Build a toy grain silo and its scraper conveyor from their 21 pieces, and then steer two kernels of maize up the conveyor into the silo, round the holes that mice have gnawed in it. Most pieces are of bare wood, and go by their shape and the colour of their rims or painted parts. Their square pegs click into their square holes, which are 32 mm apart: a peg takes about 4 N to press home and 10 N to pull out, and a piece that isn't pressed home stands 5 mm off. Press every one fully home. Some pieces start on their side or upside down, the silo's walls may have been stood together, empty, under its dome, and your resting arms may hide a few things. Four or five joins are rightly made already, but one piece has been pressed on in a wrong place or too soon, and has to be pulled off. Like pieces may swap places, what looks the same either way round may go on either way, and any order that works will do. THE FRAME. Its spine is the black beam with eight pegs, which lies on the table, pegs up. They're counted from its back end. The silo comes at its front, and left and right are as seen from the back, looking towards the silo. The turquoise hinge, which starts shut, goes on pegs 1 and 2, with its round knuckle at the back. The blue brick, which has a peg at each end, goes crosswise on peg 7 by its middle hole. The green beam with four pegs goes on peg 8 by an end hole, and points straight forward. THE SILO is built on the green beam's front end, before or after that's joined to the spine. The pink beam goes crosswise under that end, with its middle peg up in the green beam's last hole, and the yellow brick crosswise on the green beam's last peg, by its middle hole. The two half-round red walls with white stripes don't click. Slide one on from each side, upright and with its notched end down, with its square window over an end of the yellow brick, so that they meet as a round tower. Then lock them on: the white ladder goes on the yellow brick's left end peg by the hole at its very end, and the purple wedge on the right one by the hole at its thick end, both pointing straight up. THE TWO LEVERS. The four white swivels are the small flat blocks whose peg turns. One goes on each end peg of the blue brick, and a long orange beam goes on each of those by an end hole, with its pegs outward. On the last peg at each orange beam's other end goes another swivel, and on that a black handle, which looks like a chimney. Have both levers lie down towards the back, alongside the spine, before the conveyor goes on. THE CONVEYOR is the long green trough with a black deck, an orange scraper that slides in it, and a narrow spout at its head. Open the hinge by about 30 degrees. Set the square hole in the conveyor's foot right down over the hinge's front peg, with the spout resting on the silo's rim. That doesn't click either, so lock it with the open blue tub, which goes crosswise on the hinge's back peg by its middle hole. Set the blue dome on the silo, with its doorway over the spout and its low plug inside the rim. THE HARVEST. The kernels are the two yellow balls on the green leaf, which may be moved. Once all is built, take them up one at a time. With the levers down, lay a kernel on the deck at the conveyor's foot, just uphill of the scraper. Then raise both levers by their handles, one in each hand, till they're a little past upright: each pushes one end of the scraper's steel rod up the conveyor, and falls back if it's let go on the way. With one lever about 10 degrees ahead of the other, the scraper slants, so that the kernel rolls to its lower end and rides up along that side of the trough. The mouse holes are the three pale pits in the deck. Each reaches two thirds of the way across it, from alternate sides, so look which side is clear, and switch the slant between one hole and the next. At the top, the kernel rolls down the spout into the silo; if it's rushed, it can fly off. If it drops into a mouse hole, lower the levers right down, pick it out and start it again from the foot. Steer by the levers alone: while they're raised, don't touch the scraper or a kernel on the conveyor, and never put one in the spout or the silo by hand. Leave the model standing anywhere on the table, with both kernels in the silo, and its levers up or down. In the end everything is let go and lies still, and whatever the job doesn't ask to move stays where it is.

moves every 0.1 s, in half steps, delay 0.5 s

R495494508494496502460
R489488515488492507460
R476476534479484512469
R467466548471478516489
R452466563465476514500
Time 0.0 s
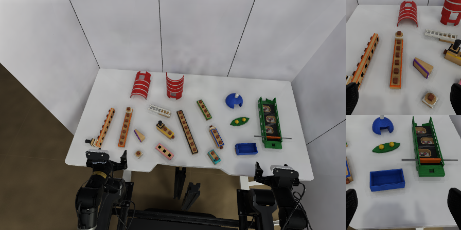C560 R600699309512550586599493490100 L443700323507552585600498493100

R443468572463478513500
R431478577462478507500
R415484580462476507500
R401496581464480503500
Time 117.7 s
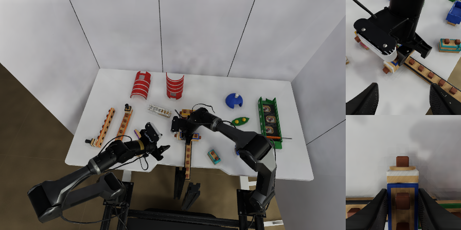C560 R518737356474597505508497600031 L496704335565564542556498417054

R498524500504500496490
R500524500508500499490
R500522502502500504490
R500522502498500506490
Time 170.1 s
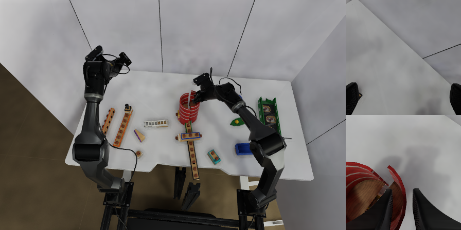C560 R534706398464579550580498560021 L446667403507572569577452543099

R498508500498500500491
R498508498498500498494
R500506498498500498494
R500506498498500498494
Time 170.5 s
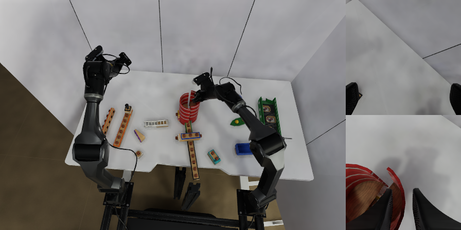C560 R534706398464579550580498560009 L446667403507572569577452543099

R500506496498496500494
R500506494498492500494
R499506492498486498494
R501506490498482498494
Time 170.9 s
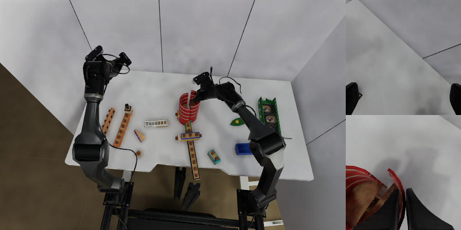C560 R534706399464579550580498560006 L446667403507572569577452543099

R501506488498480498494
R501506488498482498494
R503506488498486498494
R503506490498492498494
R501506492498494498494
R497506490
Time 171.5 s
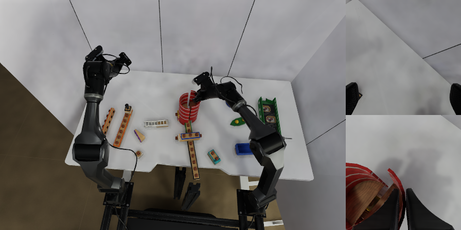C560 R534706398460578547575499566006 L446667403507572569577452543099

R493506490
R489506491
R493506492
R495506492
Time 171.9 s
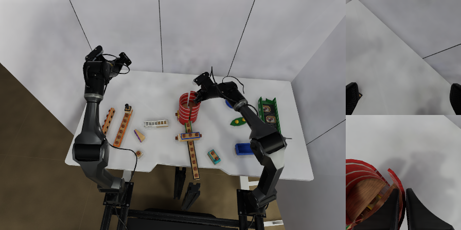C560 R534706398458578546572499569006 L446667403507572569577452543099

R495506492
R495506492
R495506492
R495506492
R496506494
R498506494
R498504494
R498504496
R498504496
R500504496
